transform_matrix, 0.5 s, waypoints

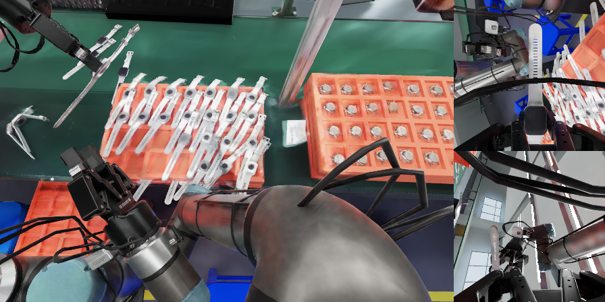R 210 229 372, 72 54 43, -48 -6 88, 45. L 399 253 362, -42 -73 -55, 55 28 -79, 35. Camera 75 -5 710, 39 1 -92, 1 -100 -1
right matrix: -0.502 -0.477 0.721 0.210 0.838 -0.060 0.543 0.229 -0.216 0.877 0.430 0.372; gripper: 0.045
left matrix: -0.723 0.550 -0.417 0.399 0.630 0.278 -0.725 0.253 -0.283 -0.787 -0.548 0.362; gripper: 0.035

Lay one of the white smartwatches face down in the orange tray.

left matrix: -0.723 0.475 -0.501 0.312 0.594 0.057 -0.803 0.240 -0.353 -0.878 -0.323 0.430; gripper: 0.000
